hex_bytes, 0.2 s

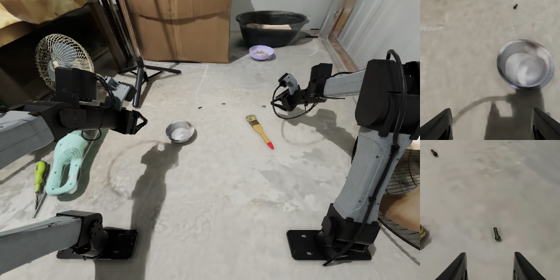R 285 469 615, -56 58 60, 67 -10 73, 38. L -242 372 401, 28 67 69, 92 1 -38, 62. Camera 545, -1 77 64, 100 1 0

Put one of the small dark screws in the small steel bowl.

8198E48708A47D277DA018008008008008008005D9
